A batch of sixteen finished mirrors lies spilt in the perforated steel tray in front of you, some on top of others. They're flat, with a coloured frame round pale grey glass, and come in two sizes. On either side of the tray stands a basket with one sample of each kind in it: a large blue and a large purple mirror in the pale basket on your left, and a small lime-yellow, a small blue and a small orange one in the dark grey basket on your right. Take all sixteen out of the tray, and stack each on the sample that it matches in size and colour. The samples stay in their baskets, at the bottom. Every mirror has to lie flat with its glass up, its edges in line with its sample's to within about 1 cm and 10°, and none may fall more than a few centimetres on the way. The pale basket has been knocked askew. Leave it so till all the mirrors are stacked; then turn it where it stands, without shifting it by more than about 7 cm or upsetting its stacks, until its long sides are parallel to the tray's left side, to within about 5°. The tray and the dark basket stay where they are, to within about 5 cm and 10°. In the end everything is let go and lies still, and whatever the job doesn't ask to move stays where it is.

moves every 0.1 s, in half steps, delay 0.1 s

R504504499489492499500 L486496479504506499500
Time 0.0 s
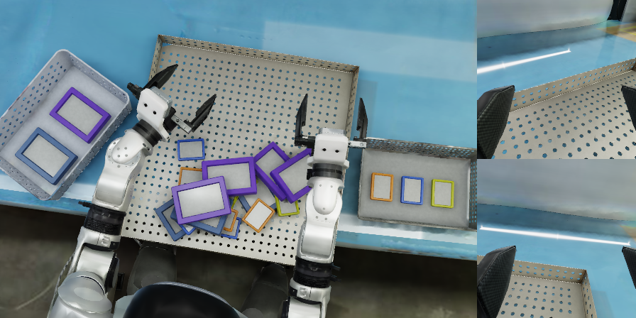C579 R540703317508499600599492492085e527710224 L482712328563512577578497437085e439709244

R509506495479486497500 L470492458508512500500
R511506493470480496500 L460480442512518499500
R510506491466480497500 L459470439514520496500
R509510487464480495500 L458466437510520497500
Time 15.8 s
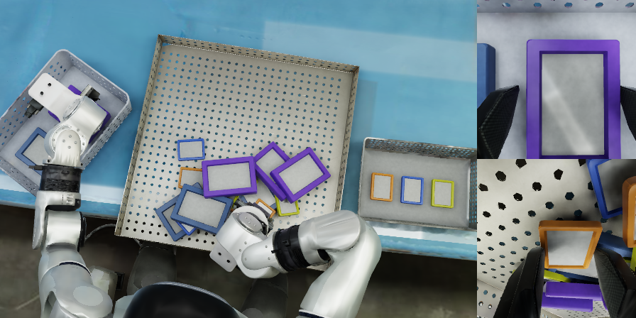C579 R511738269524595522425503566038e537671254 L419738318462588530561499579078e430696260

R500500500498500501485 L503496503
L503496503
R501492498 L503488503
R501482498 L501480502
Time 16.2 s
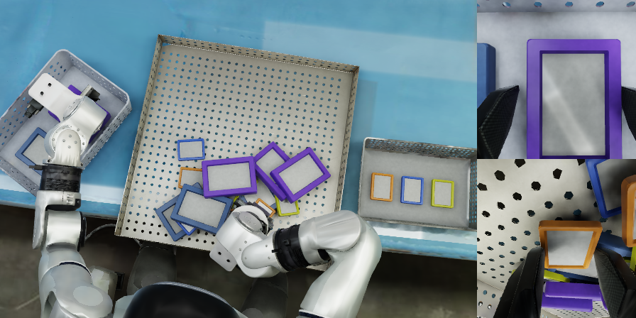C579 R511738269524595521425504566038e537670254 L419738319462587531562499579078e430695260

R499468498 L501464502
R498458499 L501452502
R498454499 L501448502
R499456498 L501452502
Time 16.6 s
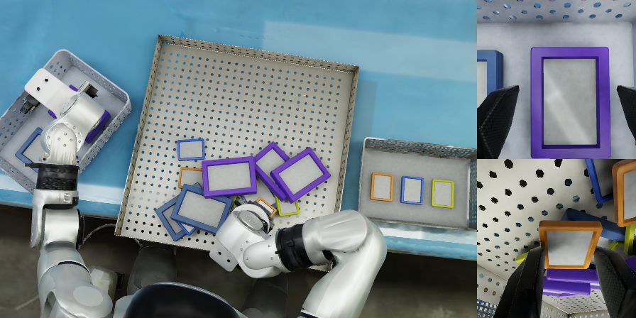C579 R511732269524595521425504566038e538666254 L419731319462587531562500579078e429694260

R499472498 L501468502
R497488497 L500484500
R498496499 L500494500
L500496500
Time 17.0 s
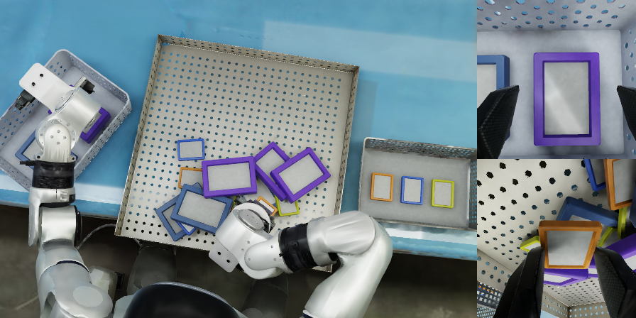C579 R511729269523595521425504566038e539664254 L419727319462587531562499578078e429693261

hold
hold
hold
hold
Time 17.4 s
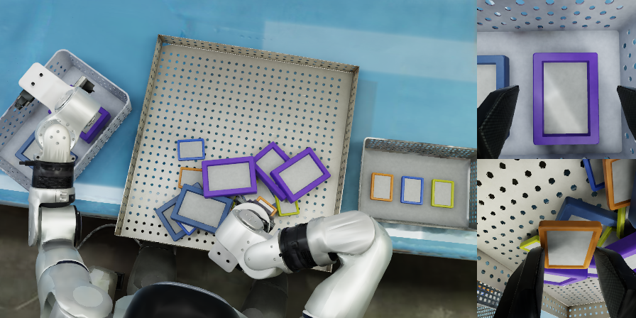C579 R511728269523595521425504566038e539664254 L420727319462587531562499579078e429693261

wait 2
R505500503 L500492506507508511500
R508498506499500502490 L500484515512516522500
R511496510 L505478519517524531500
R512496513499498504490 L510476522519528532500
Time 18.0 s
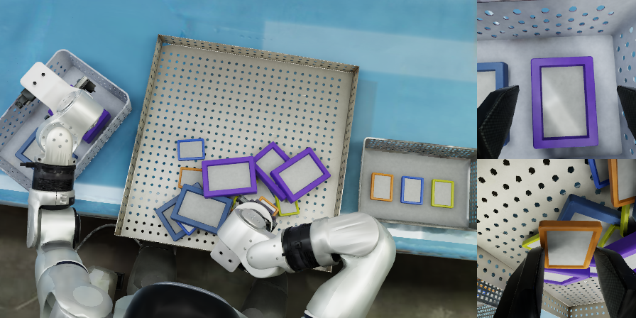C579 R512728269523595520425504566038e540663253 L420725321458582539567500574078e428694260

R512496513497496505490 L516476521520530534500
R514496515497496505490 L520474521520530534500
R512494513497496505490 L527474522518530535500
R514494513 L529474521518530535500
